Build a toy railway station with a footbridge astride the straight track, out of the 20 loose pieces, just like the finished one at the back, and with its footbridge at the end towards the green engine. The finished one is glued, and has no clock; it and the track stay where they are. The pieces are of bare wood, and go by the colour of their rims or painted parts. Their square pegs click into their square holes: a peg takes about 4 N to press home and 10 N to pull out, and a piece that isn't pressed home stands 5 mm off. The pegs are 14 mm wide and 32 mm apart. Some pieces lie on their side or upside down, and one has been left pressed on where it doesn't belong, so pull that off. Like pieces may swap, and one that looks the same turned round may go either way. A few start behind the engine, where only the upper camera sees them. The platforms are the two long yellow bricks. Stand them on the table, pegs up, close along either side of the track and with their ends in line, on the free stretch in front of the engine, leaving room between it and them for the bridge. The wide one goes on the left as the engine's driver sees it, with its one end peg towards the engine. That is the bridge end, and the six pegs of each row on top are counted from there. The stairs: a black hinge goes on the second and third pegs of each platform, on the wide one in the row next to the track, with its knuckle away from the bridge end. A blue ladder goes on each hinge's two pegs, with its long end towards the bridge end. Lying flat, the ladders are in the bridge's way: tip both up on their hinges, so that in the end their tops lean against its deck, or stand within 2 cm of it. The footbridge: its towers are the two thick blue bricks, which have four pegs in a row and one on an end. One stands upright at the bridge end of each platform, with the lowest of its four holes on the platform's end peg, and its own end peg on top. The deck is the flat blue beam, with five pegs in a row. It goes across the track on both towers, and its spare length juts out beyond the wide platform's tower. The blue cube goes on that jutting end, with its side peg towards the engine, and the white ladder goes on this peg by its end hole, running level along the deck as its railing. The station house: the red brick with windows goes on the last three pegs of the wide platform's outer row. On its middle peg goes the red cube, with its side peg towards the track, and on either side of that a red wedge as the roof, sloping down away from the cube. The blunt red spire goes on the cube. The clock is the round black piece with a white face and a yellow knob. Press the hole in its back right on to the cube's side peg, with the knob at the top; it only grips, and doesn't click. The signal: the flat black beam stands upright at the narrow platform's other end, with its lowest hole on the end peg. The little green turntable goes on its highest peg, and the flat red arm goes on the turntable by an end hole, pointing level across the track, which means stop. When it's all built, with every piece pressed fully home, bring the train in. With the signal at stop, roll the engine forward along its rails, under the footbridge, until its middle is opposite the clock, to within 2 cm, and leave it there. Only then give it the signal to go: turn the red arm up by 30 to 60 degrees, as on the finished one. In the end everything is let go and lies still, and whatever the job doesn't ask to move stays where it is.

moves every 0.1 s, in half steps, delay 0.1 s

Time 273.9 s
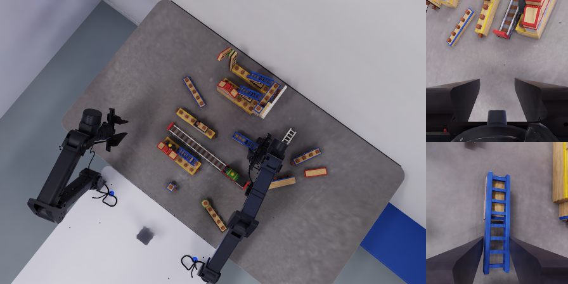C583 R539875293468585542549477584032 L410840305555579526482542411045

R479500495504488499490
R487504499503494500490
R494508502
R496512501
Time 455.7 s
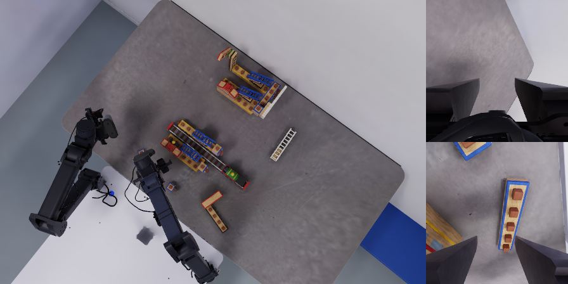C583 R432866269485594529410499456049 L387838323509566574483428567045

R502508499 L493488507504496499500
R503508500 L495488506506496501500
R503508500 L496490505506498501500
R502506499 L497490507
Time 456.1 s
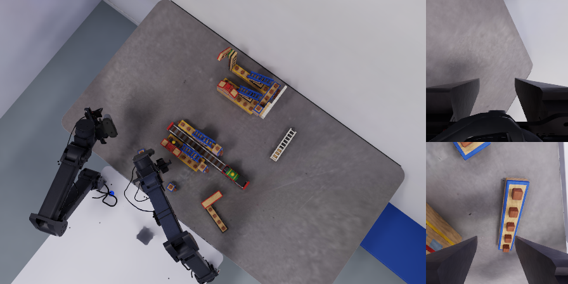C583 R432866269485594529410500456049 L386837323508566575482427566045

L499492506
L500496503
hold
hold
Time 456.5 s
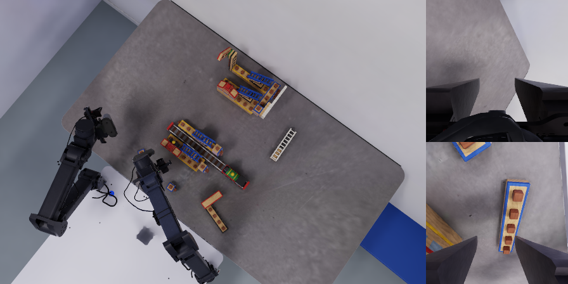C583 R432867269486595529410500456049 L386836324508565576482426565045

hold
hold
R477510516503506500500
R454520528503510500500
R445526530503510500500
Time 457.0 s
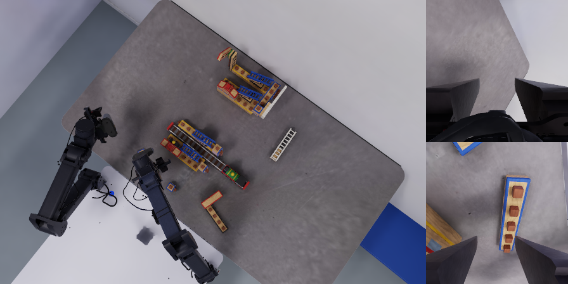C583 R430867271487594530409501458049 L386836324508564576482426565045

R462532523501508502500
R483534517503506500500
R490532517
R491526514
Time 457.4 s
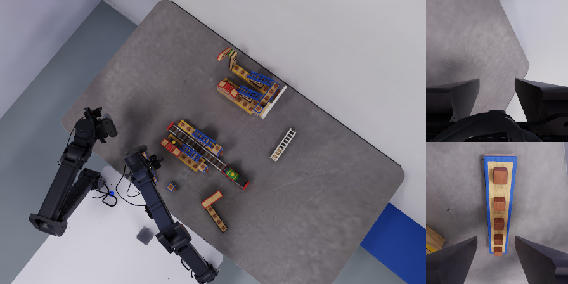C583 R423874275488594531408501461049 L386836324508564576482426565045

R491518509
R493514507
R496512508
R497514507
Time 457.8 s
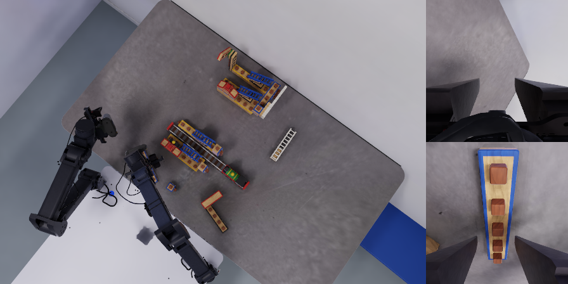C583 R422877276488594532408501462049 L386836324508564576482426565045

R497516507
R499518506
R499518506
R501510504500500500460
